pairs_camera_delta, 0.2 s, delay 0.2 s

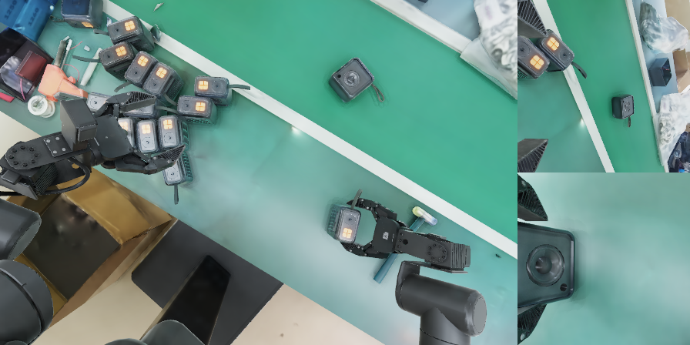R 226 134 704, -52 -11 85, -23 97 -2, 89. L -164 -103 531, 70 -40 59, 52 85 -4, 108. Camera 749, -1 -2 -100

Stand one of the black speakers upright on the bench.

R: position x=+1 y=+1 z=+1 grip=+18 | L: position x=+12 y=-4 z=+4
